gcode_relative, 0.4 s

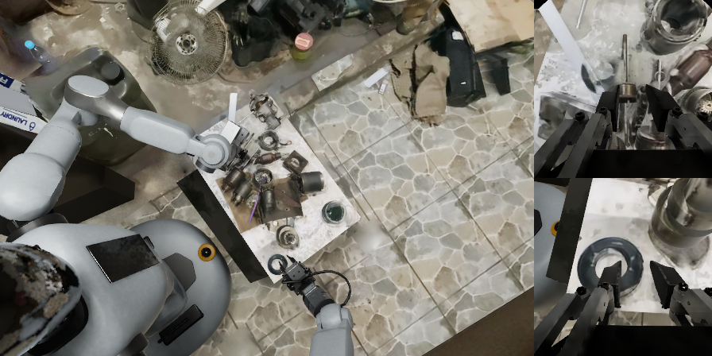R 354 -216 13, 0 71 -71, 100 0 1, 33. L 474 185 74, 36 11 -93, 32 -95 1, 32. Camera 306 -146 1288, 14 15 -98, 79 -62 2

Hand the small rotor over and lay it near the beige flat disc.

T1 G91 G1 X0.0 Y-0.3 Z-0.1 A0.0 B0.1 C0.0 S34.1
T2 G91 G1 X0.1 Y1.5 Z-0.8 A0.1 B0.1 C0.2 S33.1
